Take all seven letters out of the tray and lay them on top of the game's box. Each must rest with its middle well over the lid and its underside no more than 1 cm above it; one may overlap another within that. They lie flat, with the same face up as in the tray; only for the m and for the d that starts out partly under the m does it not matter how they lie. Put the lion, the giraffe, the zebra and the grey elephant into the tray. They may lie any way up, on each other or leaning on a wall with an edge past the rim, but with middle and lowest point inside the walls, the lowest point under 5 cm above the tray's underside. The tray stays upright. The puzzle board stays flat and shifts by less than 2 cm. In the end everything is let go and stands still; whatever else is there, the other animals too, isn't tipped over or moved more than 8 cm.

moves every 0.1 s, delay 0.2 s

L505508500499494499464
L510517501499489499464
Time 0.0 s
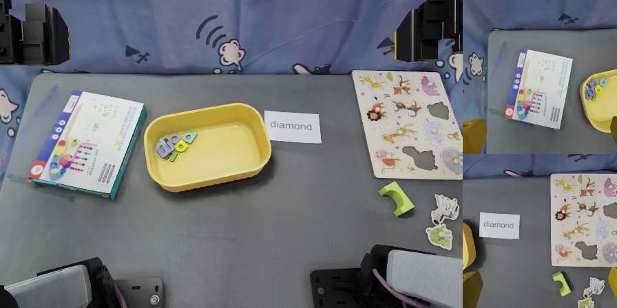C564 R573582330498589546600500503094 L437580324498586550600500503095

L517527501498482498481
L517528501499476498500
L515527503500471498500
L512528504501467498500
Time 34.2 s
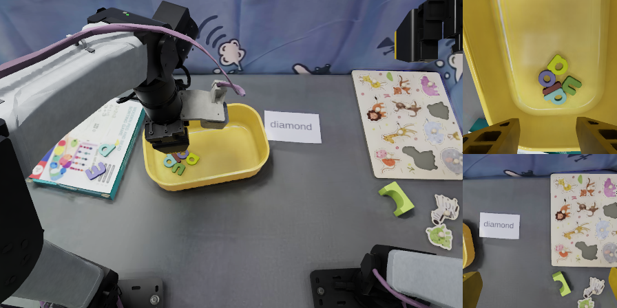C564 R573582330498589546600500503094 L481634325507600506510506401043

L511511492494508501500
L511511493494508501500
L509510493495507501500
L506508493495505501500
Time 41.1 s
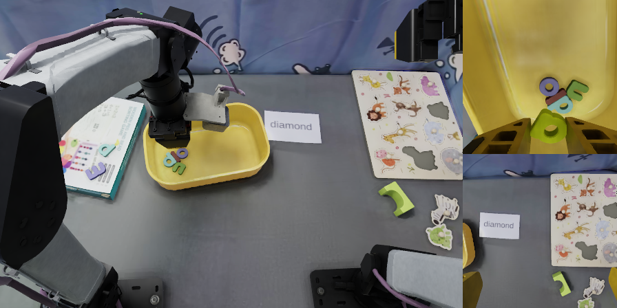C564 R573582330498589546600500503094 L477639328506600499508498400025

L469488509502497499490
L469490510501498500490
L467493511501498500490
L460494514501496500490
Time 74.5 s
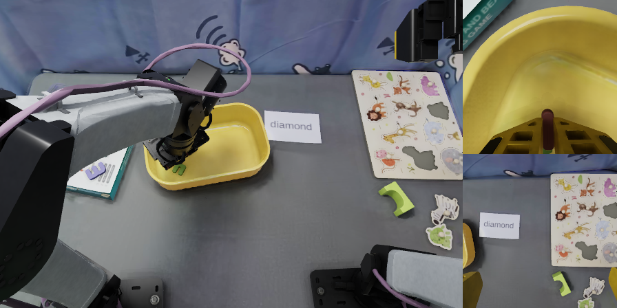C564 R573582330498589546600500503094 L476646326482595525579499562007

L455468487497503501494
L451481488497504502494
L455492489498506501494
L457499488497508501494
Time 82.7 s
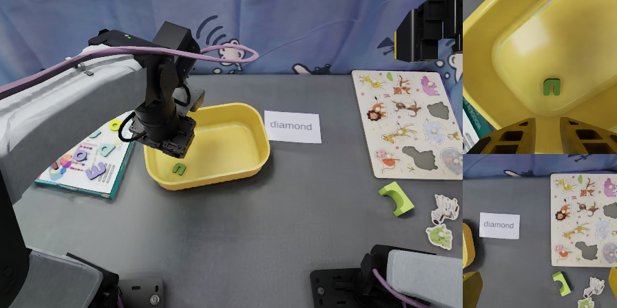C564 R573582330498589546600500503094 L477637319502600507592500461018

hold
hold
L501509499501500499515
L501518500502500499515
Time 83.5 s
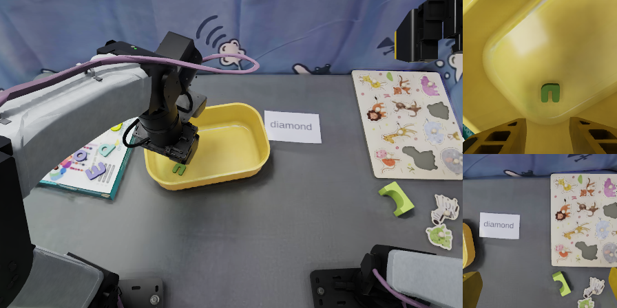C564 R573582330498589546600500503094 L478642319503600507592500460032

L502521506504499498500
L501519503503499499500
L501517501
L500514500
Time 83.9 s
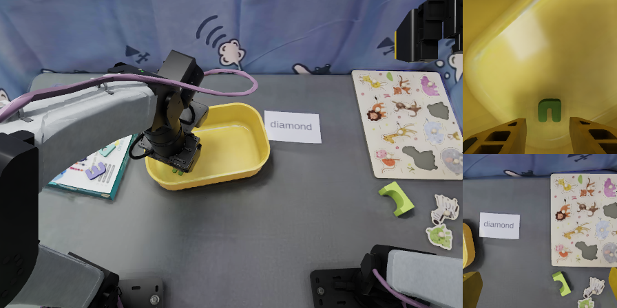C564 R573582330498589546600500503094 L479650320505599511592500460032

L500513499
L499513498
L498514497
L498514497
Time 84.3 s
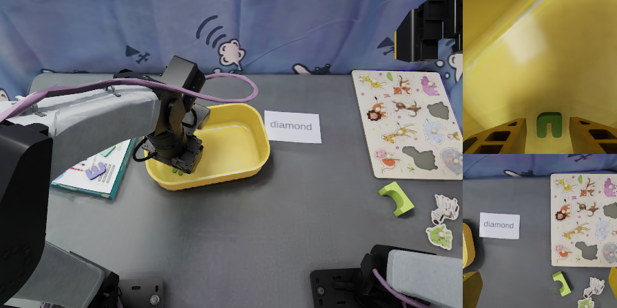C564 R573582330498589546600500503094 L480653321505599512591500459032

L498511496
L497508496
L497506496
L497506496
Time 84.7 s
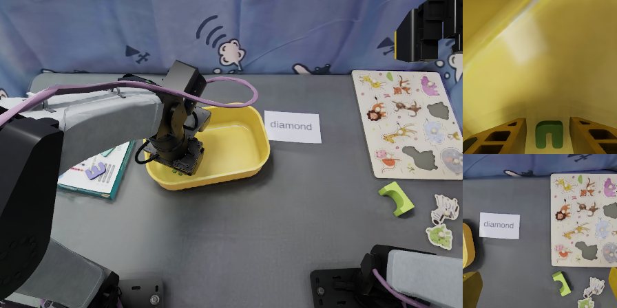C564 R573582330498589546600500503094 L480655321505599512591500459032

L497506495
L497506495
L497505495
L498503498
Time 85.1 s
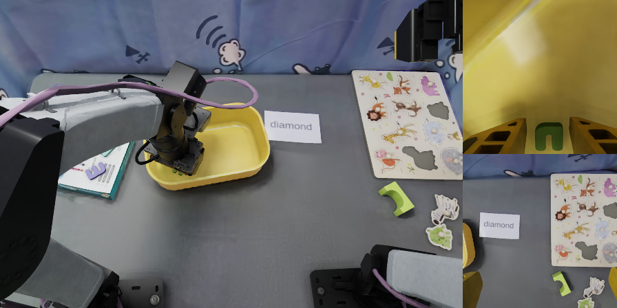C564 R573582330498589546600500503094 L480656320505599512592500460032

L499501499
hold
hold
L499501499500500500480
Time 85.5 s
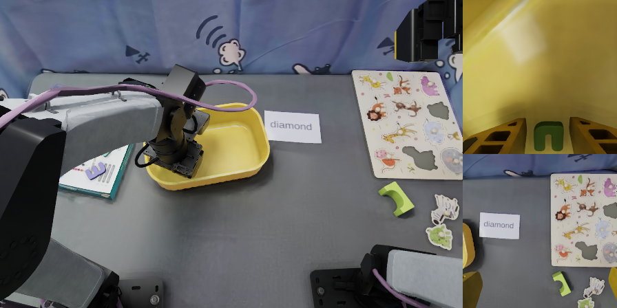C564 R573582330498589546600500503094 L479656320505599512592500461033

L499500499500500500480
L500500500500500500489
L500500500500500500493
L500500500500500500493
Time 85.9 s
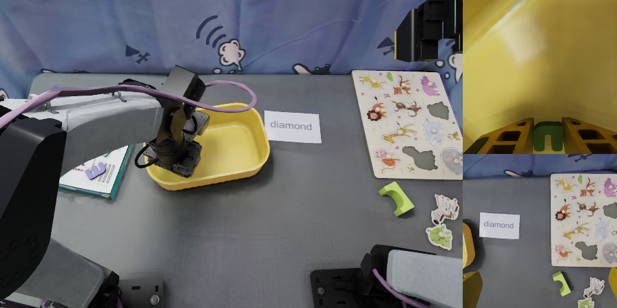C564 R573582330498589546600500503094 L479656320505599512592500461021

L500500500500500500493
L500495500
L500489500
L501479502
L502468505
L503453507
L503444506
L486445505501498499490
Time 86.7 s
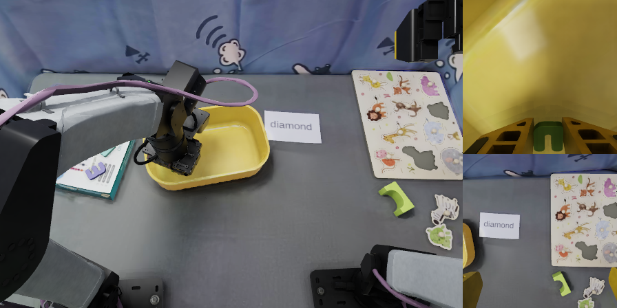C564 R573582330498589546600500503094 L480651321505599511592500461021

L469451502500496500490
L456469501498495501490
L451482501498497501490
L454491503498499501490
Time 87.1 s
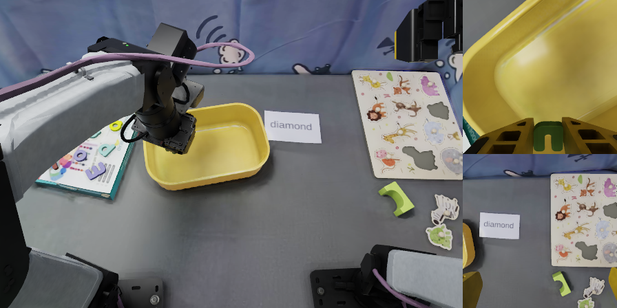C564 R573582330498589546600500503094 L473637324505599514594500466021

L457493505500501500490
L458493507501501499490
L459494509502502499490
L458494510502502499490
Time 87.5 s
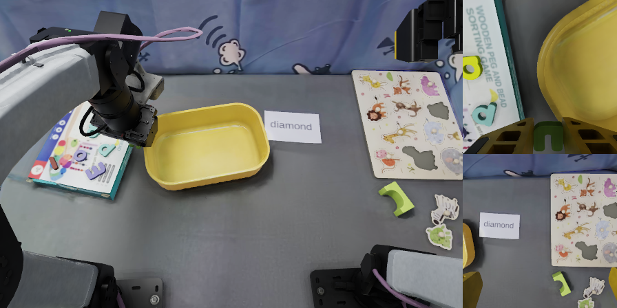C564 R573582330498589546600500503094 L459637325503599511596500472021

L459495511502502499490
L459495513501501499490
L459496513502501499490
L458496513502501499490
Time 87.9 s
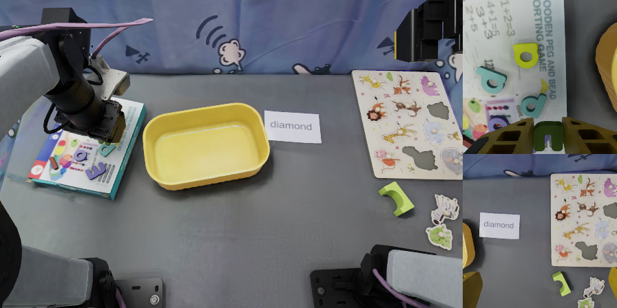C564 R573582330498589546600500503094 L443637327502599511597500477021

L461496511
L463499512502502499490
L467502512502502499490
L472503511
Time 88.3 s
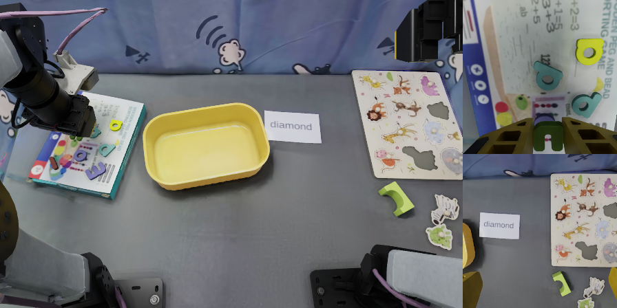C564 R573582330498589546600500503094 L430638330502599511598500480021

L481507509503501499490
L488508509504501500490
L493509509504501500490
L495511506
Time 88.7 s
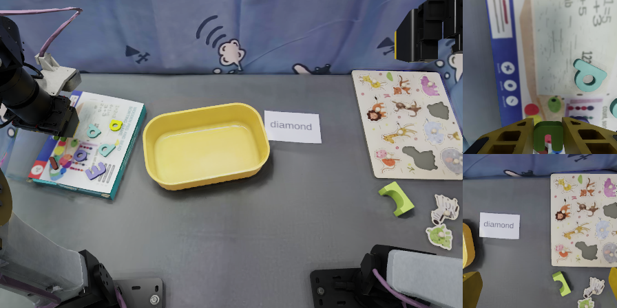C564 R573582330498589546600500503094 L423641331502599510598500481021

L496509504
L496508503
L497507503
L497509502
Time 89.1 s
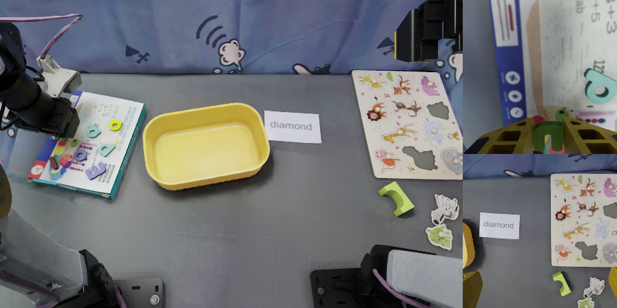C564 R573582330498589546600500503094 L422644332502599511598500481021

L498510501
L498508502
L498504502
L497501503
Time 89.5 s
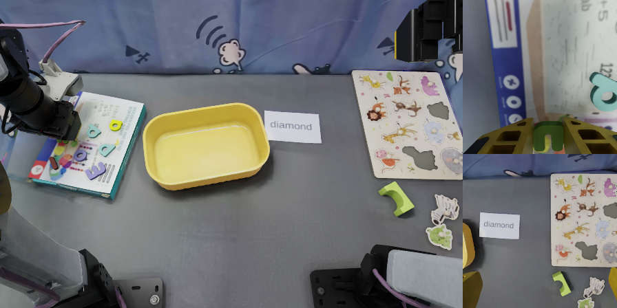C564 R573582330498589546600500503094 L422647332502599511598500481021

L498501502
L498501501
L498501501
hold
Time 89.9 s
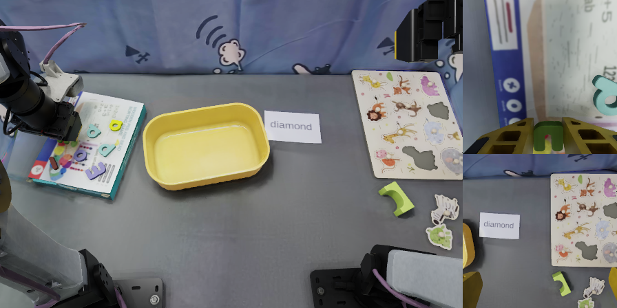C564 R573582330498589546600500503094 L422647332502599512598501481021

hold
hold
hold
hold
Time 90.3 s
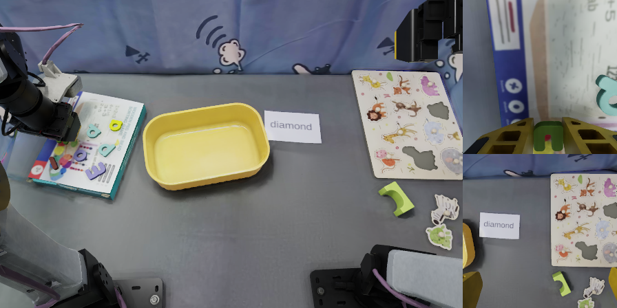C564 R573582330498589546600500503094 L421648332503599512598500480021

hold
R502509504499497500460 L500489501500499500514
R504517508499495500460 L500479500500499500513
R507530514498491499460 L501464499503497500510
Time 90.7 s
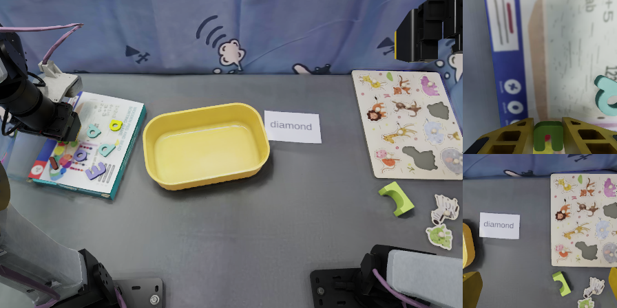C564 R573582330498589546600500504076 L422648332503599513598500480023

R508536519498488499471 L503453497507494500500
R506527518500489499480 L503457495507494500500
R506527520501488499494 L508457488508492500500
R506528521501487499500 L513460482509492499500
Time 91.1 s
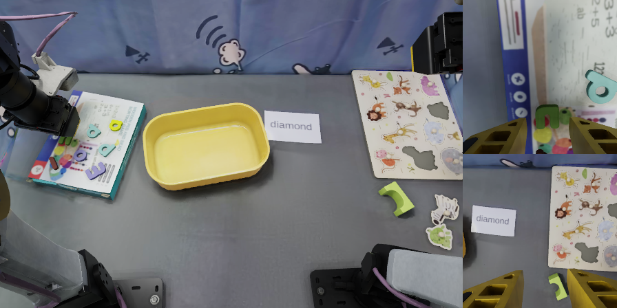C564 R576593333495591541599500511027 L422639332503599517598500482032

R507534522500486500500 L517461475509491498500
R508538523499486500500 L521464469509490498500
R508538523500485500500 L523468467508489498500
R508537523500484499500 L524472466508489497500
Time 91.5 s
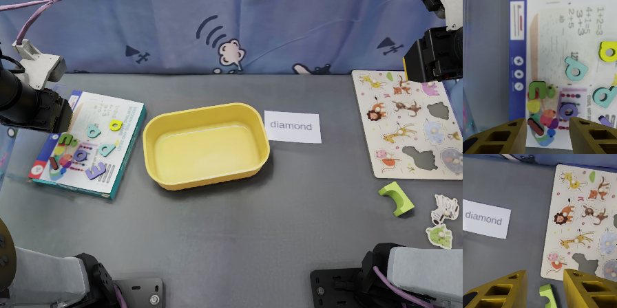C564 R578603338492592538598500521026 L425627326501596527599502488032

R505526518501488500500 L519480475505492497500
R505528518501488500500 L520481475506492497500
R506530518500487500500 L522481474506492497500
R507538519499486500500 L526477467508491498500
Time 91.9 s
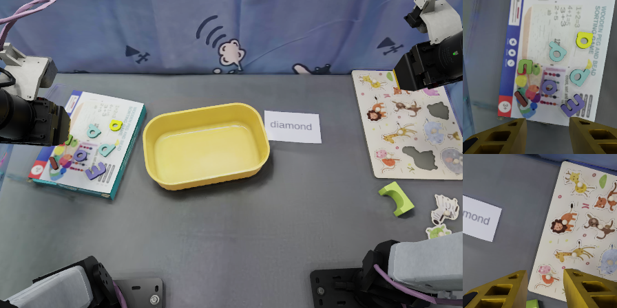C564 R581613343488593536595499532026 L430619318499594535600502497032

R505531515499488500500 L520479475506493498500
R504532513499488500500 L512489484503495498500
R505532515500487500500 L505499493499496498500
R506537516499487501500 L503501497499497498500
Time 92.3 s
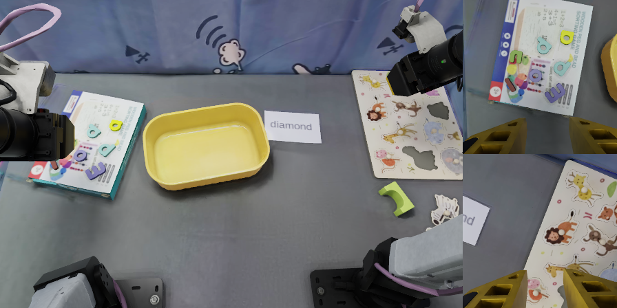C564 R583622347486593533591499541026 L435613311498590543600501502032

R505533511498489501500 L503500498
R503528508498491501500 L503499498
R501523506499492501500 L503499498
R500523505499493502500 L502499498
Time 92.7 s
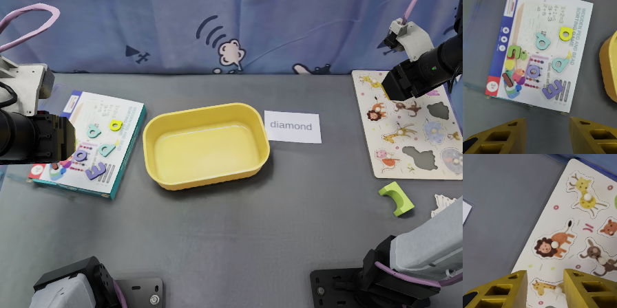C564 R586632352484594529586499551026 L436613310499591541600499505032

R500522504498494502500
R500520502498495502500
R499517501498495503500
R499515500499496503500
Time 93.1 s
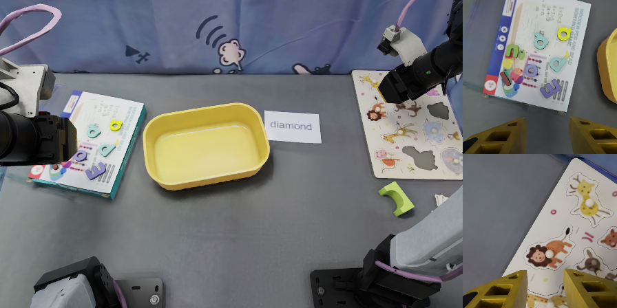C564 R587638354483594528583499556026 L437613309499591542600499506032

R499514500498496503500
R499514500498497502500
R498515499498497503500
R498512499498498503500
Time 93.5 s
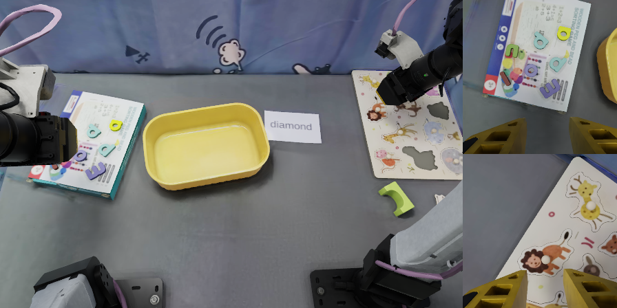C564 R587640355482594528581498558026 L437613309499591542600499506032

R498509498498498503500
R497508496498499503500
R497507496498499503500
R497506496498499503500
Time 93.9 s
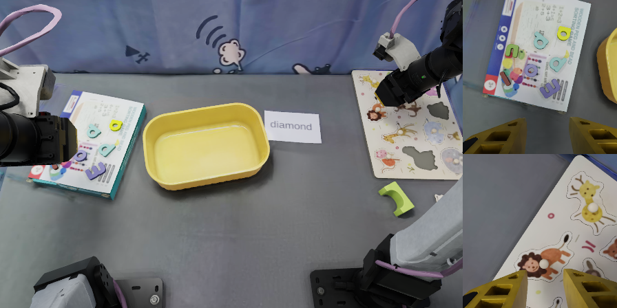C564 R588642356482594528581498559026 L437613309499591542600499506032

R497506495498499503500
R497506495497499503500
R497506495497499502500
R498504497
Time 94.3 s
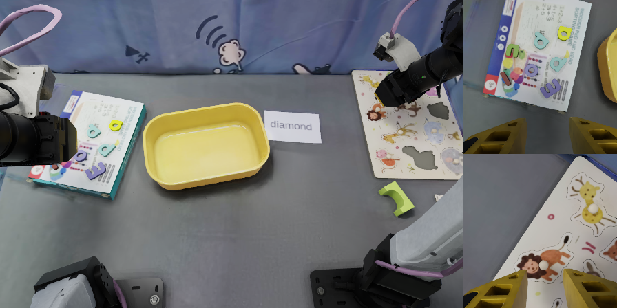C564 R588642356481594528580499559026 L437613309499591542600499506032

R499501498
hold
hold
hold
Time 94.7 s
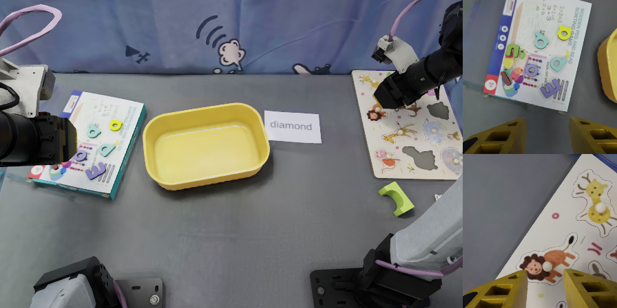C564 R587643355479594526580501560026 L437613309498591542600499506032

hold
hold
R503507500
R505515499
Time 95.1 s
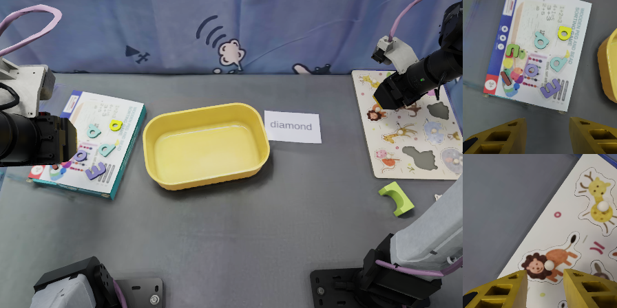C564 R587644355479594526580501560026 L437613309498591542600499506032

R505516499
R504518499
R503515502
R503513504
R503512504
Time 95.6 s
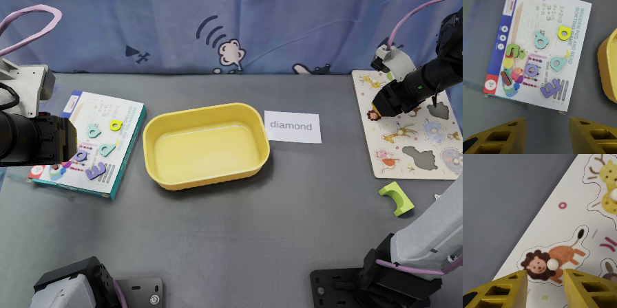C564 R588649353479595524580503560026 L437613309498591542600499506032

R503510503
R503509503
R503509502
R502510502
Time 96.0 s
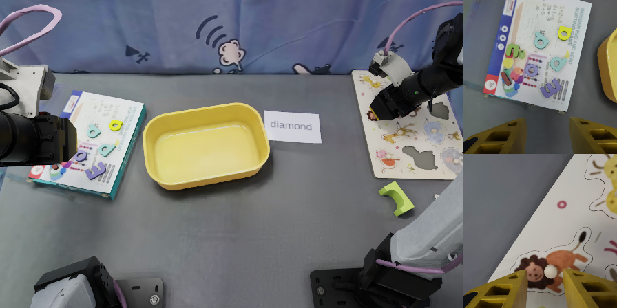C564 R588652354479595524580502560026 L437613309498591542600499506032

R502510502
R501507502
R501504503
R501502502
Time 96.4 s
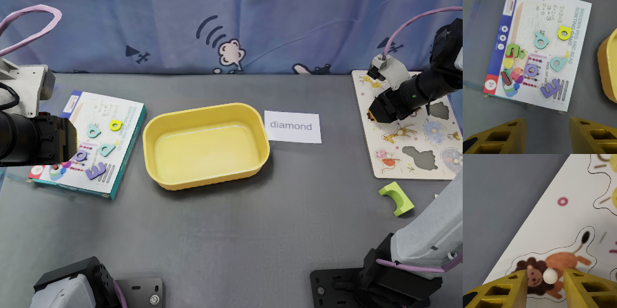C564 R589654353479595524580502560026 L437613309498591542600499506032

R501501502
R501502502
R501502501
R501502501
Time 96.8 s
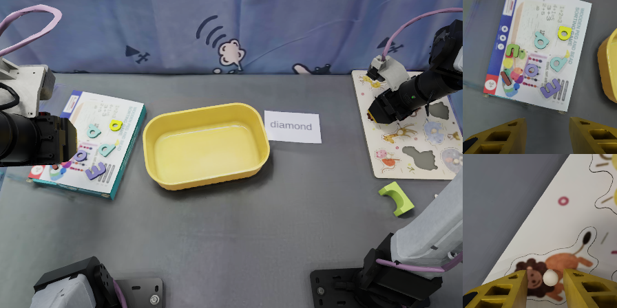C564 R589655354479595525580502560026 L437613309498591542600499506032

hold
hold
hold
R500501499500501500474
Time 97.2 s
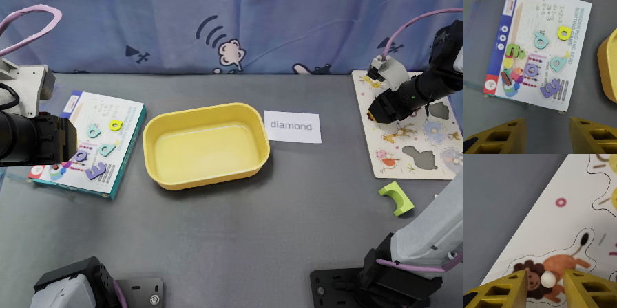C564 R589655354479594526580501560026 L437613309498591542600499506032

R500501499500500500474
R500500499500500500491
R499500498499500500493
R499500498499500500493
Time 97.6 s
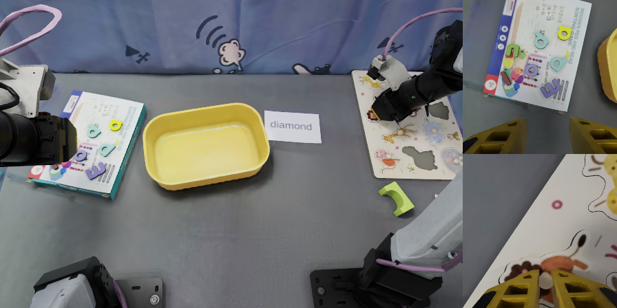C564 R589655355479594527580500560008 L437613309498591542600499506032

R499500498499500500493
R499494498
R499488498
R499476498
R499464499
R493450499501497499493
R487439500503494499493
R475446496504492498493
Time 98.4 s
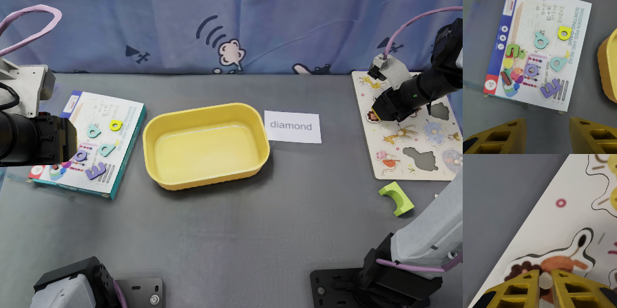C564 R589651353478595523580504560008 L437613309498591542600499506032

R463459493503491499493
R455473488502491499493
R467483489501494500493
R470487489501496499493
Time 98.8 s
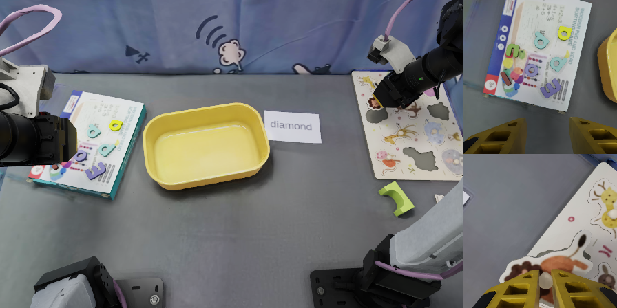C564 R579639352476594523574502568008 L437613309498591542600499506032

R468486492502496499493
R462485491503495499493
R469484496504496499493
R470484496504497499492
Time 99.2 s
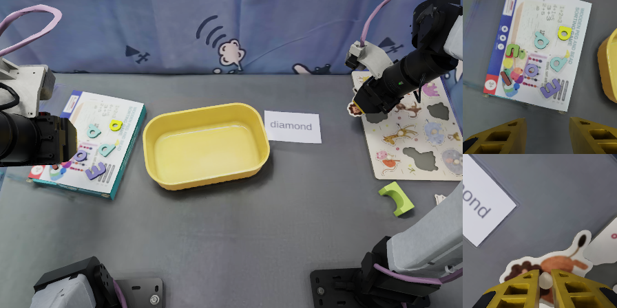C564 R568639347474595519568505573008 L437613309498591542600499506032

R468485495504497499492
R462486493504496498492
R470486496505497498492
R471485498506498499492
